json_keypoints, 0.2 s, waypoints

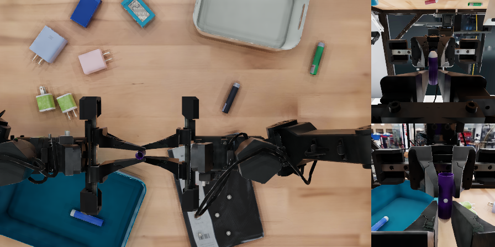R -75 58 138, 1 100 -3, 100 -1 0, 13. L -75 68 157, -1 -100 -3, 100 -1 1, 13. Camera 4 -3 858, -4 -1 -100, -1 -100 1
{"right": {"points": [-75.6, -62.1, 141.1, -91.1, 58.0, 137.6, -58.3, 57.7, 137.5]}, "left": {"points": [-73.5, 187.5, 160.6, -58.5, 67.3, 157.6, -91.3, 67.7, 157.4]}}

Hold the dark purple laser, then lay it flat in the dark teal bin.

{"right": {"points": [-75.7, -62.1, 140.7, -84.7, 57.9, 137.2, -64.7, 57.7, 137.1]}, "left": {"points": [-73.5, 187.5, 160.3, -64.9, 67.4, 157.4, -84.9, 67.7, 157.2]}}
